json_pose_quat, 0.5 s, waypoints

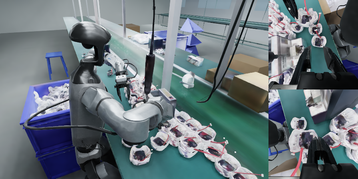R 211 -125 122, 7 59 -81, 93 -34 -17, 3. L 156 41 161, -7 -64 -77, -96 25 -12, 31. Camera -50 -572 583, 34 80 -50, 92 -39 0
{"right": {"position": [0.211, -0.125, 0.122], "rotation": [0.239, -0.792, -0.525, -0.201], "gripper": 0.003}, "left": {"position": [0.156, 0.041, 0.161], "rotation": [0.232, 0.557, -0.757, 0.251], "gripper": 0.031}}

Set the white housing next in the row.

{"right": {"position": [0.179, -0.267, 0.088], "rotation": [0.245, -0.754, -0.571, -0.213], "gripper": 0.000}, "left": {"position": [0.189, 0.178, 0.163], "rotation": [0.166, 0.714, -0.660, 0.162], "gripper": 0.032}}
